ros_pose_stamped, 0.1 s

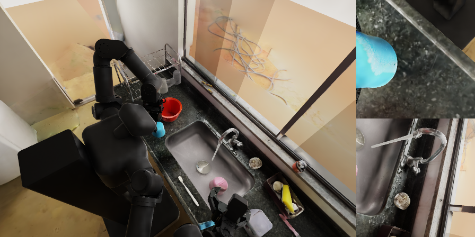R 270 -439 419, 73 32 -60, 38 -92 -3, 95. L 224 125 233, -2 -2 -100, 73 68 -3, 64. Camera -12 -460 1181, 33 49 -81, 83 -56 0
right_pose: {position: {x: 0.2697, y: -0.4387, z: 0.4190}, orientation: {x: -0.879, y: -0.169, z: -0.435, w: 0.100}}
right_gripper: {position: 0.0946}
left_pose: {position: {x: 0.2238, y: 0.1251, z: 0.2331}, orientation: {x: -0.398, y: -0.917, z: 0.013, w: 0.003}}
left_gripper: {position: 0.0645}

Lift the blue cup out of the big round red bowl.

left_pose: {position: {x: 0.2239, y: 0.1275, z: 0.2181}, orientation: {x: -0.398, y: -0.917, z: 0.010, w: 0.004}}
left_gripper: {position: 0.0243}
